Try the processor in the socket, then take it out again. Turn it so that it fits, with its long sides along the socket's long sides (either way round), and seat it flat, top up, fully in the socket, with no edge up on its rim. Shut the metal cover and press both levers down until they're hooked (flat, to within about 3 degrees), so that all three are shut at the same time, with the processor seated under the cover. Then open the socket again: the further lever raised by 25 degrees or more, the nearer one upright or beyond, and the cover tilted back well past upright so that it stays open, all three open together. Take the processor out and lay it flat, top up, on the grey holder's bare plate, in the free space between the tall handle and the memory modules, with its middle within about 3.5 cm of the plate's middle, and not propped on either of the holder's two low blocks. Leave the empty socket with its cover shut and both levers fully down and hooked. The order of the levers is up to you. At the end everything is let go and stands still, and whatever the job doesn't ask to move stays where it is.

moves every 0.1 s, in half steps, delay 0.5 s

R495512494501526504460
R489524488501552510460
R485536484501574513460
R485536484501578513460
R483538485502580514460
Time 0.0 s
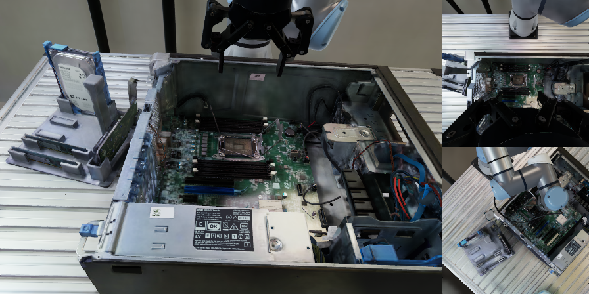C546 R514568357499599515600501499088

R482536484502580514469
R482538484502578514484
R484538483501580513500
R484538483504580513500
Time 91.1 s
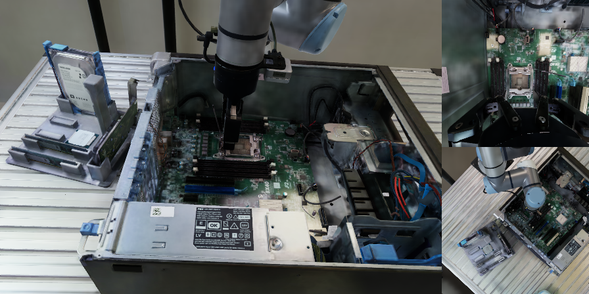C546 R509607363499600500498500400067

R504474496500500500460
R510440490500500500460
R513418488500500500460
R530408477500500500464
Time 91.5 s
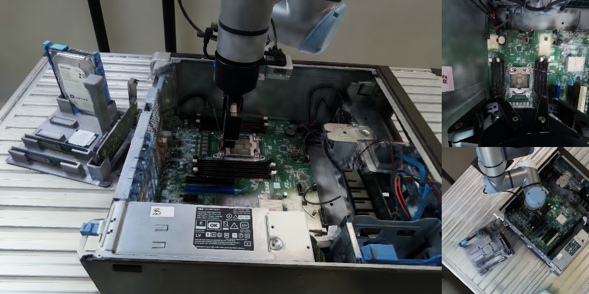C546 R509606363499600500498500400067

R545418472500500500476
R572450457500500500491
R588474447
R582506450
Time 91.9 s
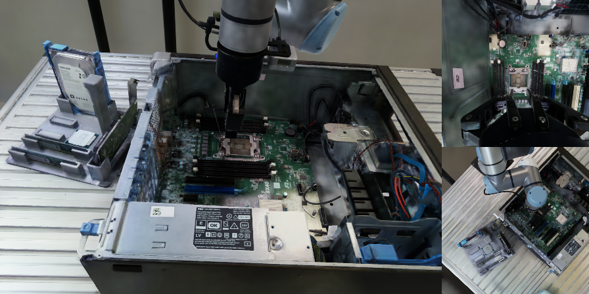C546 R511597361500600500498500400024

R562516458
R522536479
R495548491
R459540503
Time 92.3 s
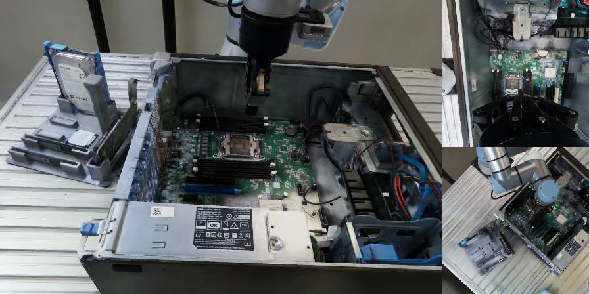C546 R522587354500600501498501400000

R443524504
R435516507
R439524508
R445536511
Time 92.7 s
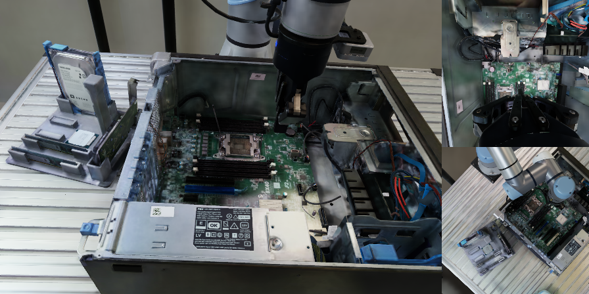C546 R529590349500600500498500400000

R449544513
R459554514
R466558513
R478554512
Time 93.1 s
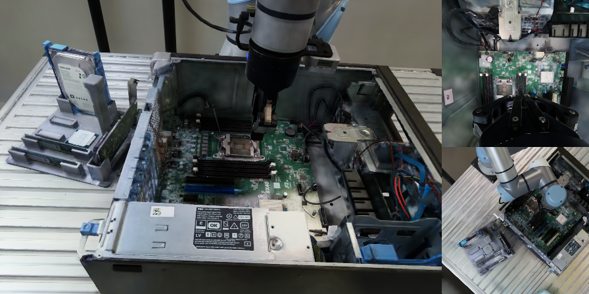C546 R519595349500600500498500400000

R486546511
R496526507
R498512504
hold
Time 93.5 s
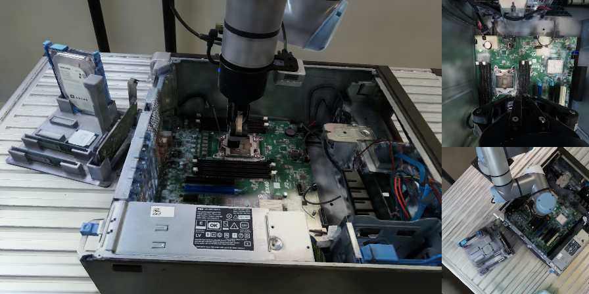C546 R510603351500600500498500400000

hold
hold
R501502501
R501504501
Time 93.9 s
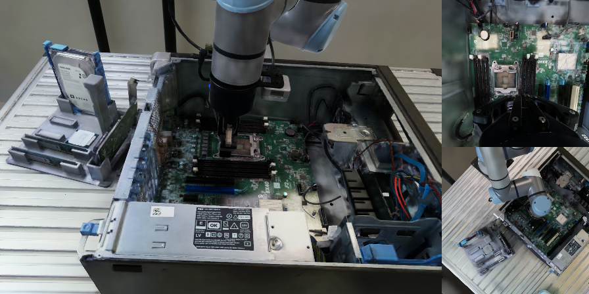C546 R508610353500600500498500400000

R500506500
R499506501
R499506501
R500504503
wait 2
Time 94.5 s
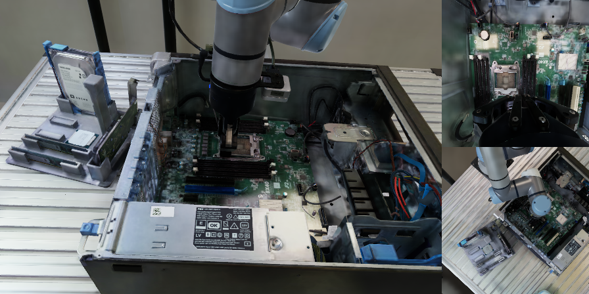C546 R508611353500600500498500400000

hold
hold
R499488501
R497474503
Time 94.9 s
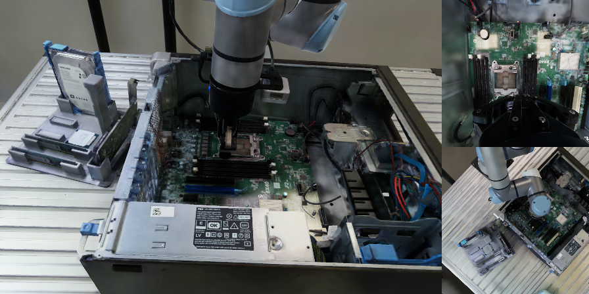C546 R508611353500600500498500400000

R490442504
R487420504
R474418522511500500500
R465432541523500501500
R450450564534500501500
R446458571538500500500
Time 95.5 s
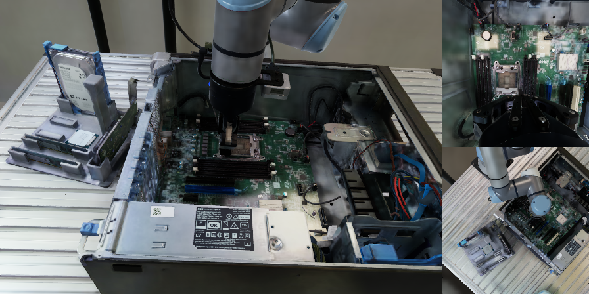C546 R507607354500600501498501400000

R454480565535500500500
R463496554528500498500
R491524534514500500500
R507540519
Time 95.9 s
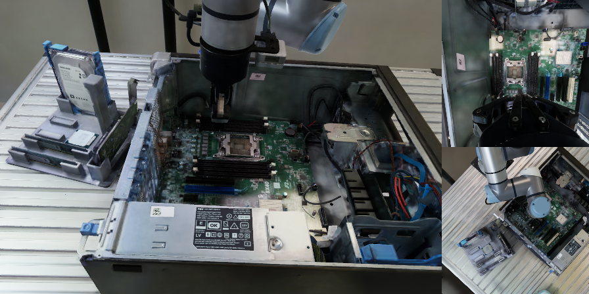C546 R503596360500599510498510401000

R538532505
R554510502
R568500496
R568508496
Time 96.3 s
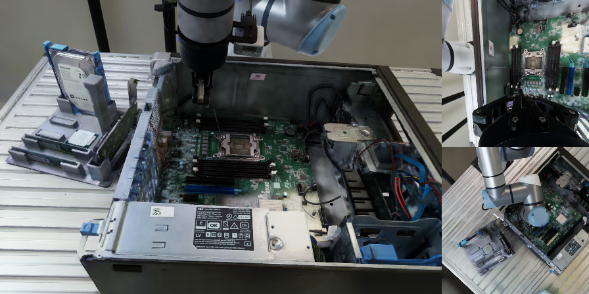C546 R495593371501595530498530405000

R564522495
R558530495
R550544494
R544550494
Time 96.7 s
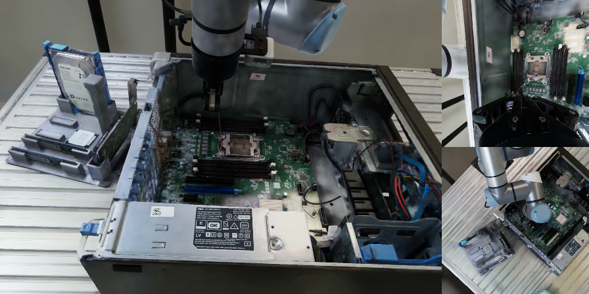C546 R502597373500595531498531405000

R545542496
R550530497
R544520497
R535520497
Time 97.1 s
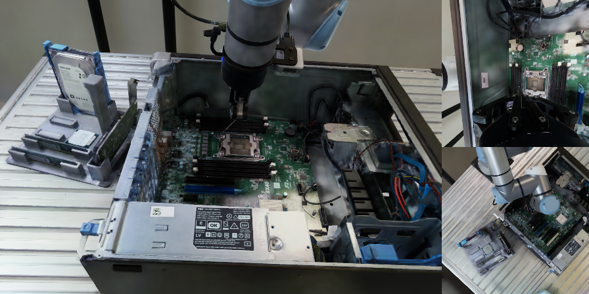C546 R514602372500595531498531405000

R520512498
R510504499
hold
hold
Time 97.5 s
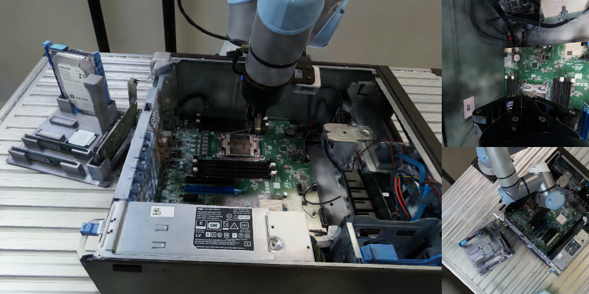C546 R522608371500595531498531405000

hold
hold
R500502497
R500504497
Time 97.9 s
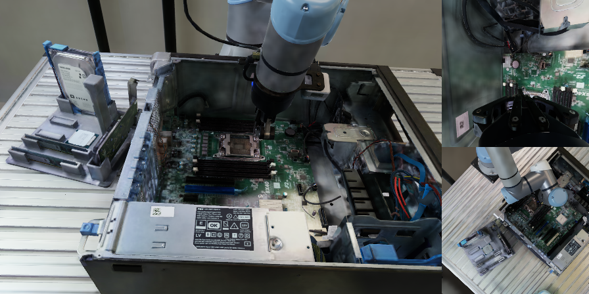C546 R526610371500595531498531405000

R499506499
R500506500
R500506500
R501506501
R501504501
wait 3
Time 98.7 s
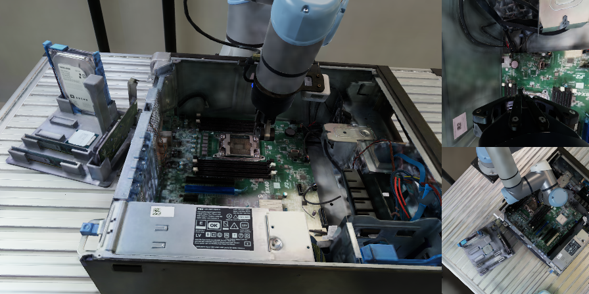C546 R525611371500595531498531405000

R500486497
R497470494
R482444484489500500500
R468430478479500501500
R453418473470500501540
R448418474467500500540
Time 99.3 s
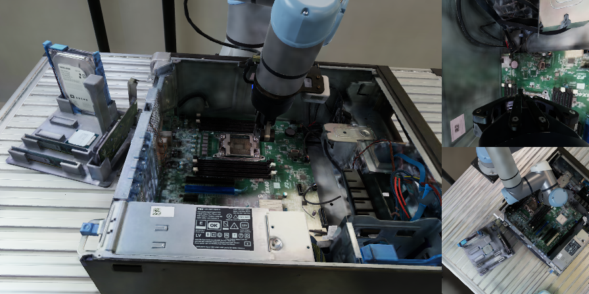C546 R526611371500595531498531405000

R451426475469500499540
R458436479473500501540
R471454486482500501540
R478462488484500501540
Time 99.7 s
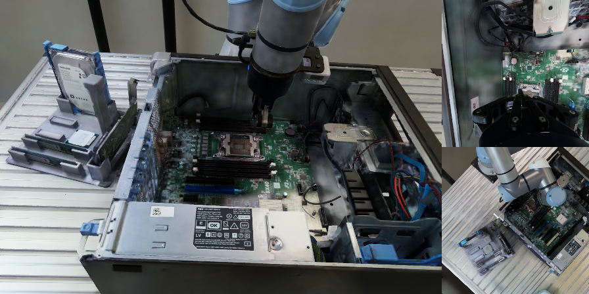C546 R521599367500598521498521402002

R489482494493500501539
R494492497497500500527
R499498499500500500515
hold
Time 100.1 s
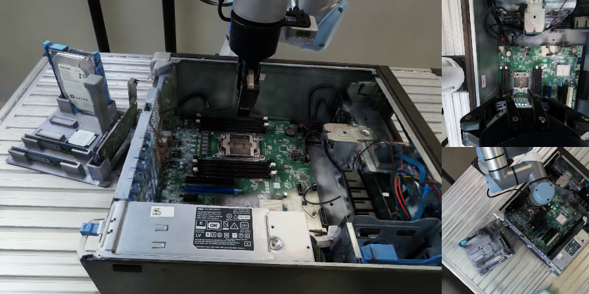C546 R513587363500600504498504400049

hold
hold
hold
hold
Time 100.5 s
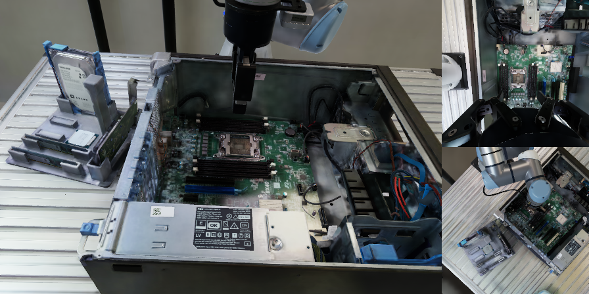C546 R512585363500600501498501400086

hold
hold
hold
hold
